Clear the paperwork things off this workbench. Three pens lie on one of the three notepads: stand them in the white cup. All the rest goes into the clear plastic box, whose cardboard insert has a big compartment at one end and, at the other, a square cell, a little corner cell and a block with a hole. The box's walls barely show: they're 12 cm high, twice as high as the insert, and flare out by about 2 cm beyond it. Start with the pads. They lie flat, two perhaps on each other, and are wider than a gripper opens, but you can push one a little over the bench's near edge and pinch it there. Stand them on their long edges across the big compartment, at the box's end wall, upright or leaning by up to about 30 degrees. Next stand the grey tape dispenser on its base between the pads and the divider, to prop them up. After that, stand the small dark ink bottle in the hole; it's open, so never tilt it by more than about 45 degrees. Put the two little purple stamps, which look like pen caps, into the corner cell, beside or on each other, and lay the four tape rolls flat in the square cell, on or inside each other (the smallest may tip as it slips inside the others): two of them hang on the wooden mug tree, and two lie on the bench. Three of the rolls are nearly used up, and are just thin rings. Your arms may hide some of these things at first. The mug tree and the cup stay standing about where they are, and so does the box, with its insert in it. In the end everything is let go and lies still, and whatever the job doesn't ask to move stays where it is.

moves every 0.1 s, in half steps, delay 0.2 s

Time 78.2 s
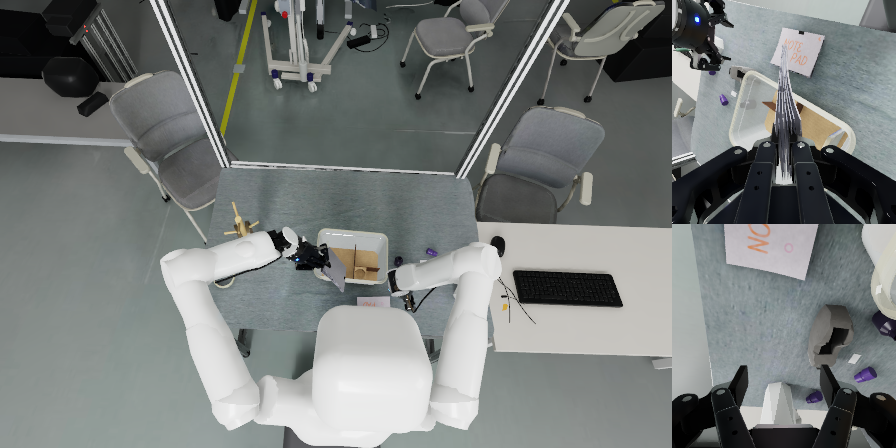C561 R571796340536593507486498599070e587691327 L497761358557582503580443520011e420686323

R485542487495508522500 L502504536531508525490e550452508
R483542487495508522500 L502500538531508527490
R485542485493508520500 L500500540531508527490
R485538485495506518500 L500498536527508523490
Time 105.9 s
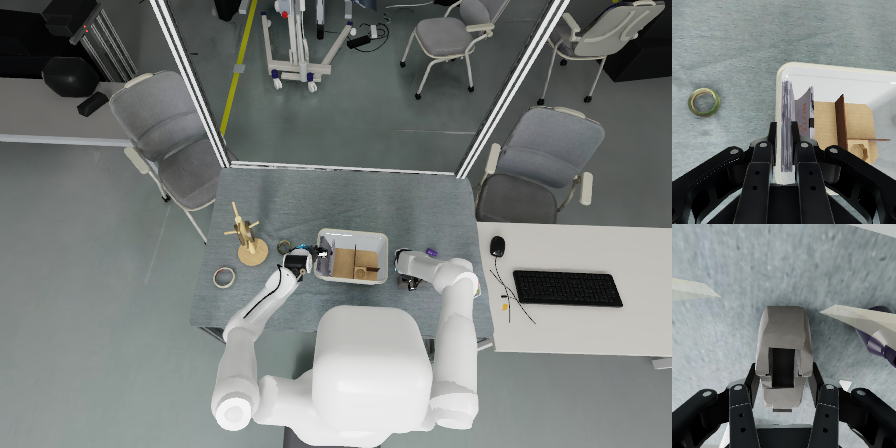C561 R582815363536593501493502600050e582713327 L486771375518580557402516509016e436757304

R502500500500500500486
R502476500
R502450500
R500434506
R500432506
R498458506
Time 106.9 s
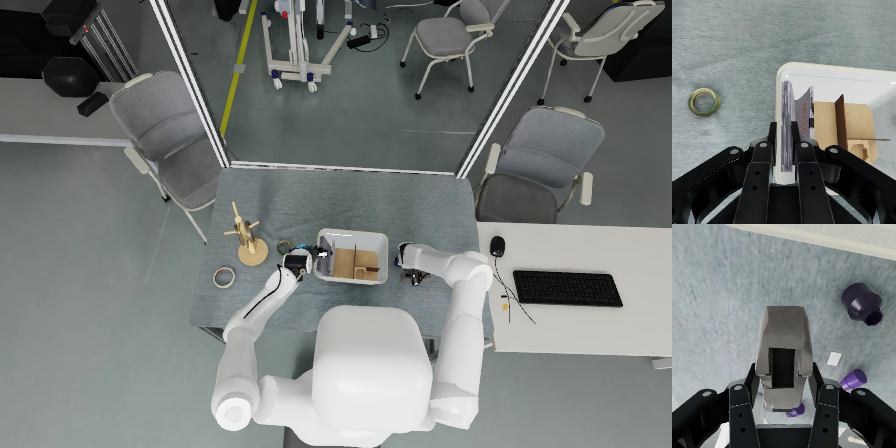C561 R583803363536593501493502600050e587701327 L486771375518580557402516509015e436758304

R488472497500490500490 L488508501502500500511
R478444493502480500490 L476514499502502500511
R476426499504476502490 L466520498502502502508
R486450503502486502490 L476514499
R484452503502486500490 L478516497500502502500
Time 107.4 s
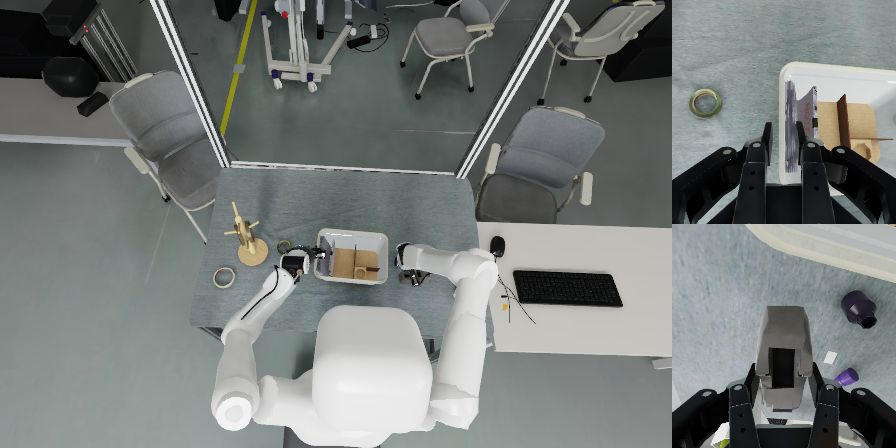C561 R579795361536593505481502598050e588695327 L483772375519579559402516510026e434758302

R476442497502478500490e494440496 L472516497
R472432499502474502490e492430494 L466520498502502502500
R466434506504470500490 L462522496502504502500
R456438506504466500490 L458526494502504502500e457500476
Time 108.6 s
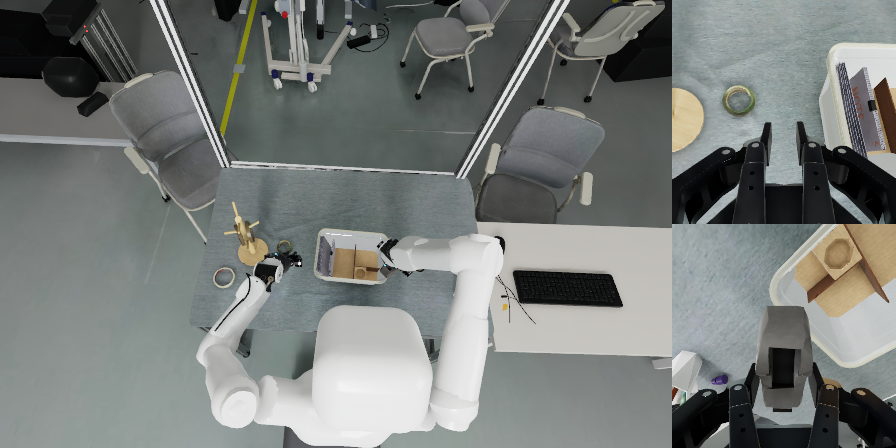C561 R553773366521594527427497569050e575672326 L462783374523576561403513520026e416760289

R439510525504466498490 L448528490500504504500
R437512525502468500490 L448528490500504504500
R437516521500468502490 L448526490502504504500
R435516519502468502490e448514504 L448528490502504504500
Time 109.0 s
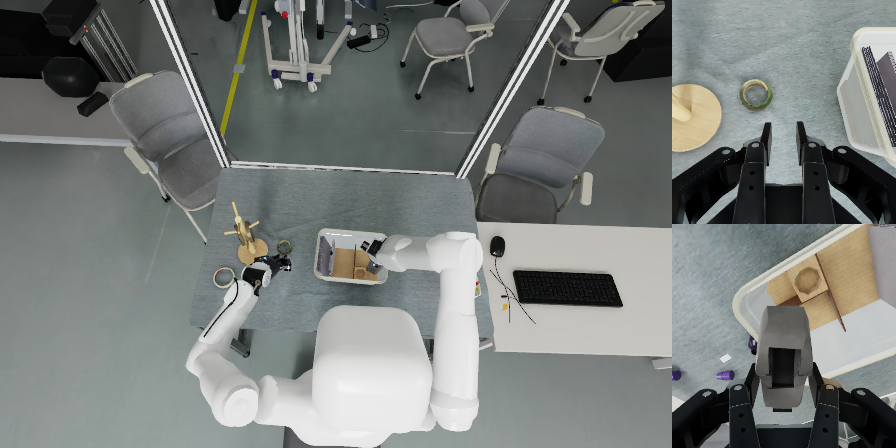C561 R541775371514593533413495549050e565674328 L453788372524575561404511524026e410759284

R435516521502468502490e448514502 L447528488502504502500
R437514523502466500490 L447526488502504502500
R437516523502468500490 L447526488500504504500
R439522519502470500490 L449526488500504504500
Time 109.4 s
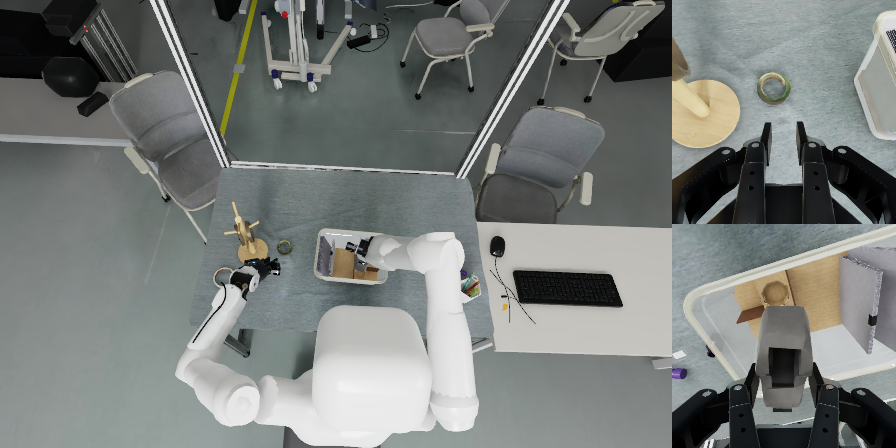C561 R529777375505593536405494530050e557677328 L445792371526574562404510527026e406757279

R439526519502472502490 L449524488502504504500
R452542512500480500490 L447524486
R462556506500488500490e484566507 L447524486502502504500
R470562499e490572506 L449524486502504504500
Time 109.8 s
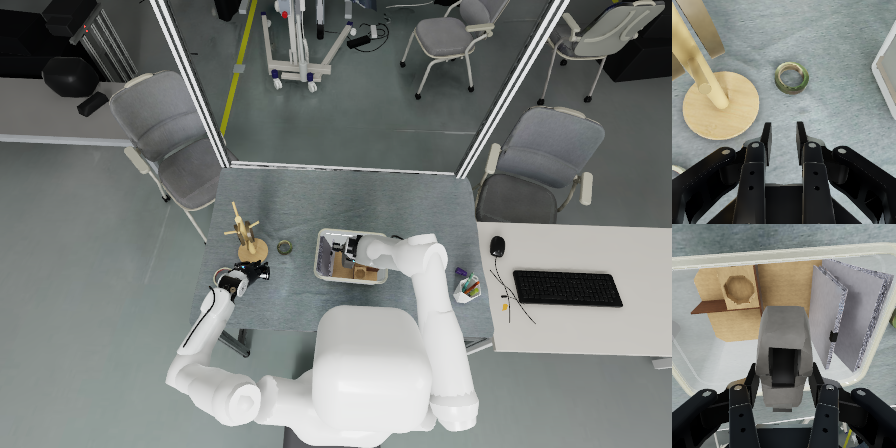C561 R516784380497592538401493510050e550685329 L435796369526573563405508531026e401755274

R472562497 L449524484502504504500
R470548497 L447522484502504504500
R470534497 L447522482502504504500
R482522499 L447522482e489494478
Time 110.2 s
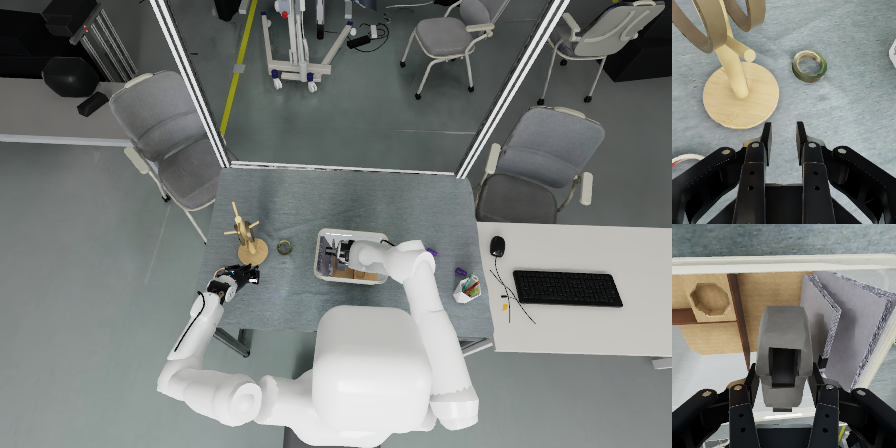C561 R511793380496593537401492509050e547695329 L427800367527572564406506534026e398753271

R492516496 L449522482502502504500e491494480
R512520495 L451522482504502504500
R524526497 L449520480502504504500
R524544499 L449520480502502504500
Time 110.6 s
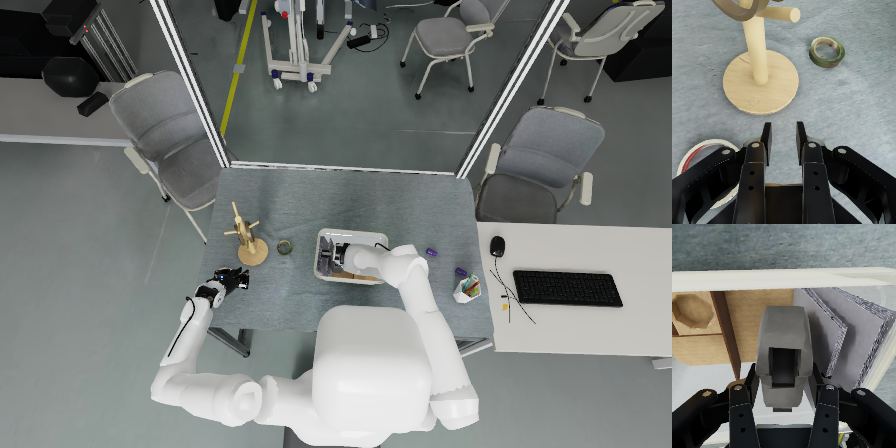C561 R510797380496593537401492509050e546701329 L418803365527571565407503536026e395751267

R512560497e508560494 L449518482502502506500
R502556496e504560492 L449520480502502506500
R498546492 L449518480502502504500
R502522498498500500514 L467512485
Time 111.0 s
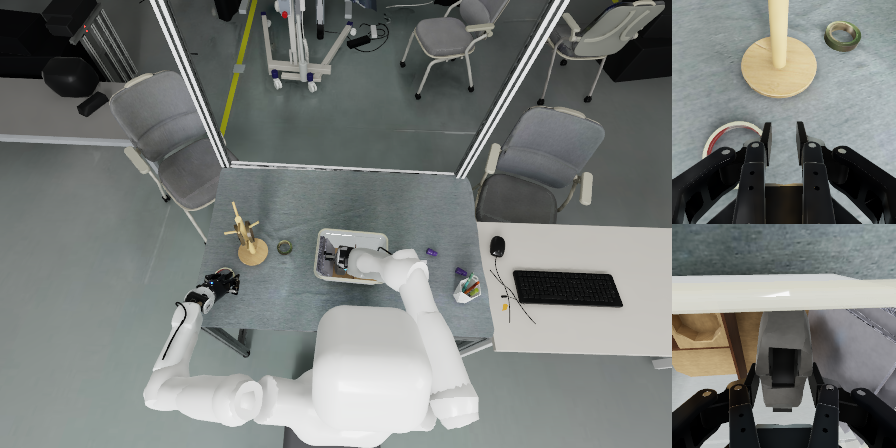C561 R513807380497593538401493509050e547708328 L407807361527569567407500538026e393749265

R502508496498500500506 L486504493
L496500498
L498502498
R502472498 L498502498
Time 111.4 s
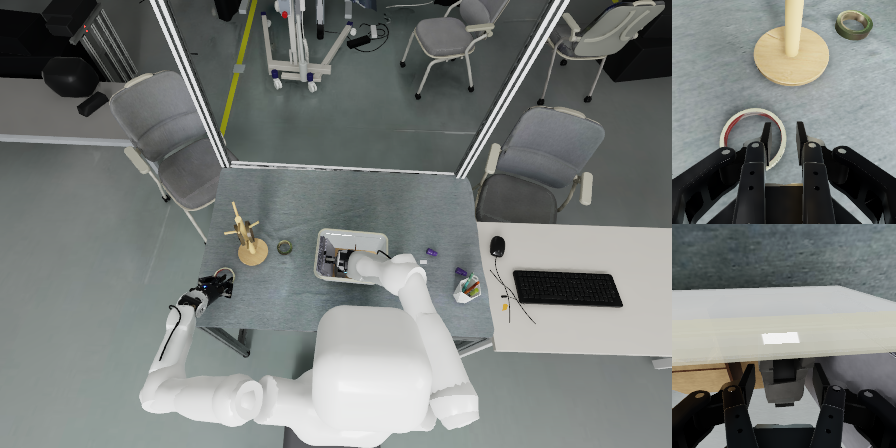C561 R513809380496593537401493509057e548710328 L405808360527570567407499538026e392748264

R504442498
R502432506
R514434505e534446510
R524434499e542440510
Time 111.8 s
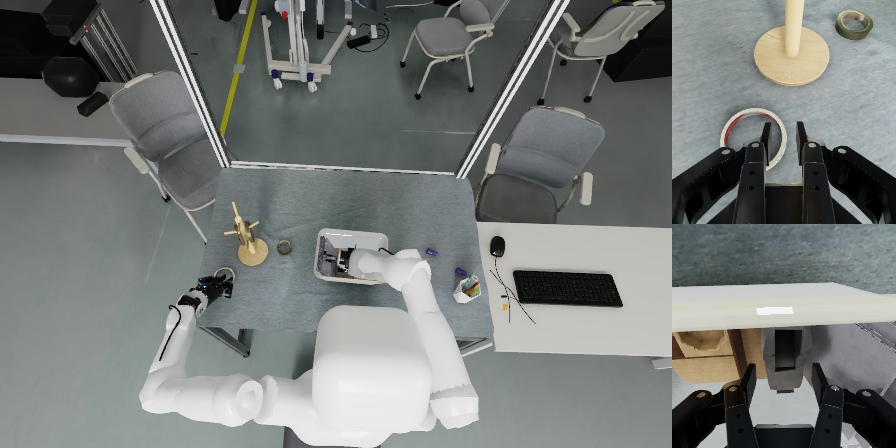C561 R514800379497593537401493509056e551703329 L404808360527570567408499538026e392748264

R528434499
R516460501
R518470501 Le492490502
R522474495 Le492490502
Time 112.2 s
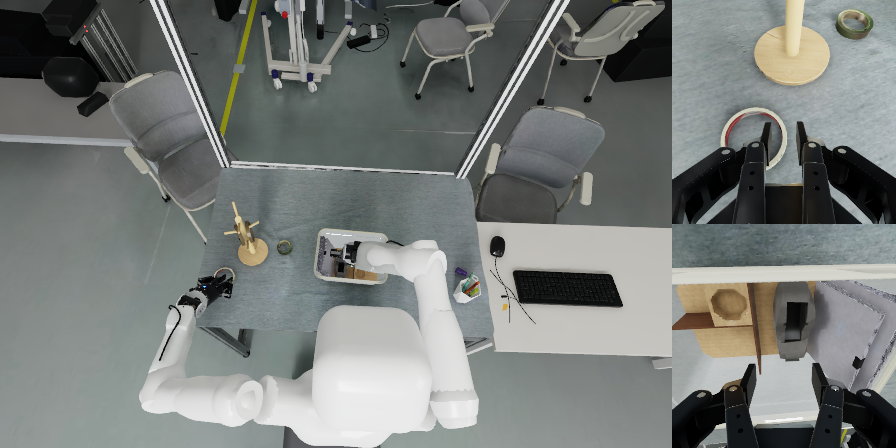C561 R518789378497593537401493509056e557692331 L404808360527570566408499538026e391747264

R524470499 L498496502
R518476497e506464496 L500496502
R514480497e500468496
R514482499
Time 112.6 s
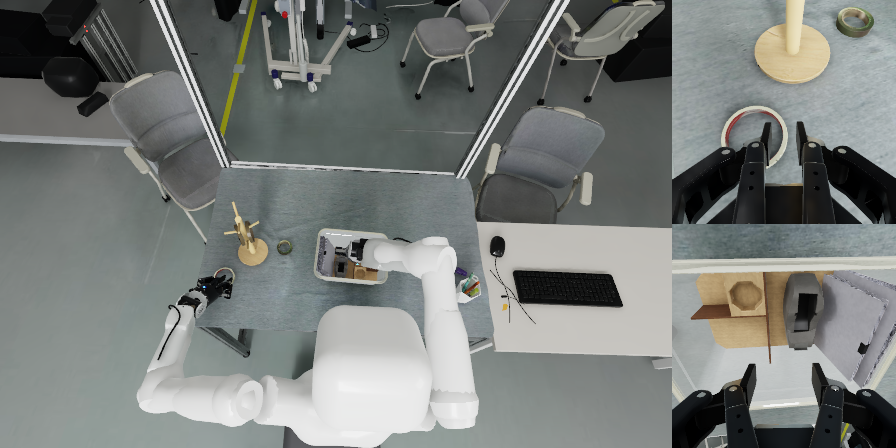C561 R522785377496593536401492510056e560688331 L404808360527570566408499538026e391747264

R512488497
R512490499
R512490499
R512488497e498480496
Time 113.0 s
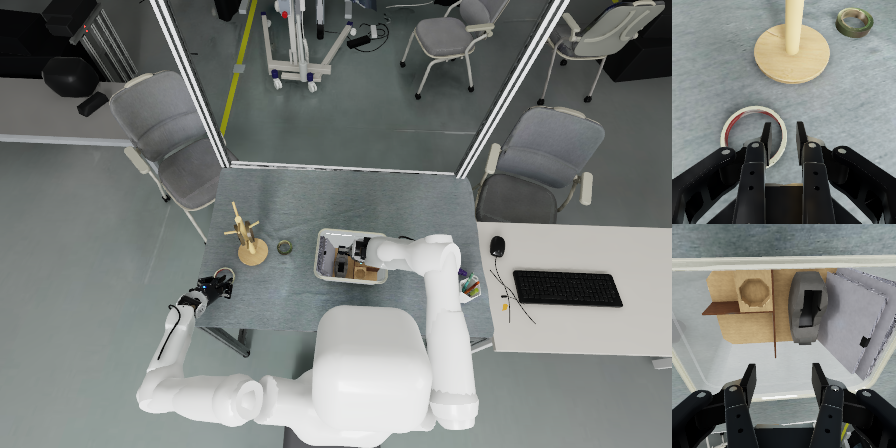C561 R524782377497593537401493509056e561683330 L404808360527570566408499538026e391747264

R508492498e494482496
R502494502
hold
hold
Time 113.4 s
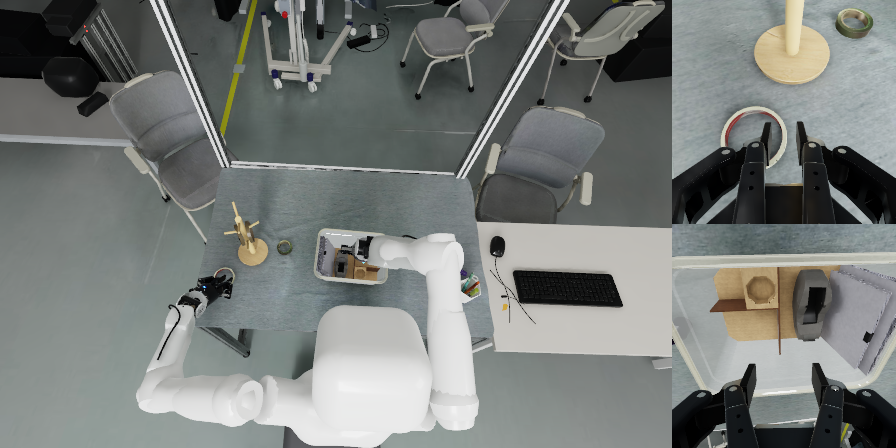C561 R526780377497593537401493510056e562681330 L404808360527570566408499538026e391746264

hold
R526502505500492500500
R551504512498484502500
R569506517498484502500
R567508517498486502500
R567512513498488502500
